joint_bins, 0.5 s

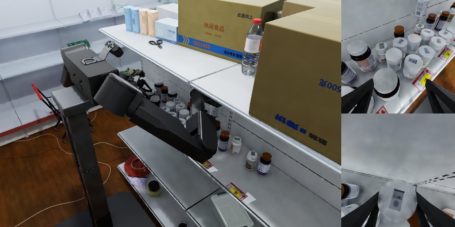R joints -47 32 51 -102 -43 -38 70, 539 -163 179, 65 14 -75, 21 -98 0, 52. L joints 4 -53 -34 130 44 11 -33, 338 154 152, 67 -57 -47, -64 -76 1, 79. Camera -298 -921 870, 49 67 -56, 81 -59 0

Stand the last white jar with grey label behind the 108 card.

128 127 130 123 134 119 135 30 128 129 128 127 127 127 127 205
